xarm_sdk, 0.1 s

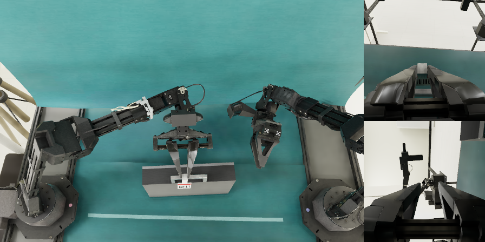R 98 -200 241, -96 23 -17, 18 2 -98, 24. L 51 8 287, -96 -5 -29, -7 100 4, 13. Camera -147 -4 1031, 42 3 -91, 2 -100 -2
right.set_servo_cartesian([97.6, -199.6, 241.1, -99.8, -3.7, 77.0])
right.set_gripper_position(334)
left.set_servo_cartesian([50.9, 8.3, 286.9, 171.6, -73.2, -168.1])
left.set_gripper_position(181)

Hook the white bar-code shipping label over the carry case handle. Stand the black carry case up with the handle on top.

right.set_servo_cartesian([94.9, -221.6, 239.0, -99.6, -2.5, 77.2])
right.set_gripper_position(343)
left.set_servo_cartesian([48.7, 3.3, 285.5, 177.1, -73.5, -173.4])
left.set_gripper_position(4)
